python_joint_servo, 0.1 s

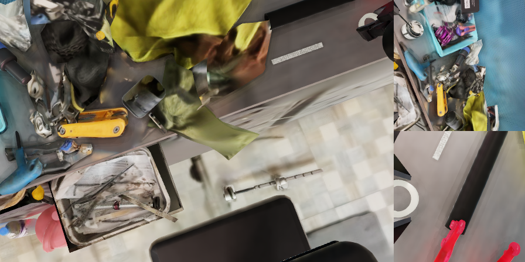R joints -18 -45 14 -105 39 88 90, 441 -420 69, 26 12 -96, 42 -91 0, 48. L joints 28 23 68 -155 0 75 -85, 255 437 250, 76 -29 -58, -37 -93 -2, 107. Camera 229 47 899, 15 -5 -99, -34 -94 0
right.servo_j([-0.321, -0.791, 0.247, -1.840, 0.675, 1.529, 1.571])
right.gripper.move(0.048)
left.servo_j([0.487, 0.409, 1.179, -2.698, 0.006, 1.301, -1.492])
left.gripper.move(0.107)

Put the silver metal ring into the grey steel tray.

right.servo_j([-0.256, -0.776, 0.222, -1.956, 0.682, 1.529, 1.572])
right.gripper.move(0.003)
